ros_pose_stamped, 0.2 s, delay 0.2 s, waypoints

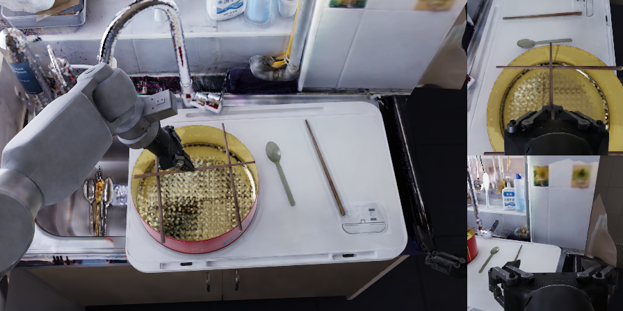R 421 -348 160, 93 24 -27, 25 -97 2, 102. L 576 128 107, -1 -42 -91, -99 -9 5, 6. Camera 95 64 1095, 46 -2 -89, -5 -100 0
right_pose: {position: {x: 0.4214, y: -0.3478, z: 0.1597}, orientation: {x: -0.790, y: -0.107, z: -0.600, w: 0.068}}
right_gripper: {position: 0.1018}
left_pose: {position: {x: 0.5758, y: 0.1275, z: 0.1073}, orientation: {x: 0.726, y: -0.653, z: 0.141, w: 0.163}}
left_gripper: {position: 0.0057}

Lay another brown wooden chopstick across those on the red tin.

left_pose: {position: {x: 0.5758, y: 0.1276, z: 0.1074}, orientation: {x: 0.728, y: -0.651, z: 0.141, w: 0.164}}
left_gripper: {position: 0.0177}
